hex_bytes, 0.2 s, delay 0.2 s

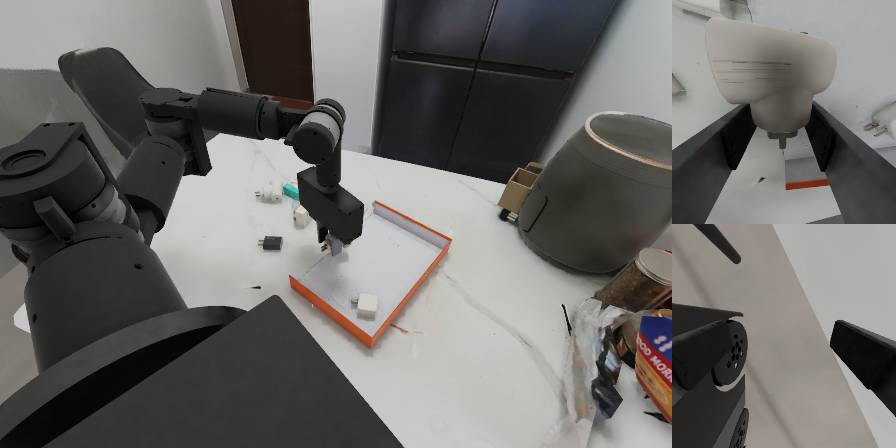R 404 1036 -266, 16 97 17, 69 2 -72, 86. L -14 548 475, 0 100 -2, 63 -1 -78, 41. Base. Head 50 46. Camera 607, 0 72 70, 100 0 0

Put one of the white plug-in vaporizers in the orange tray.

80080080080080080000096AA0184E81D802A83A64800800800800800
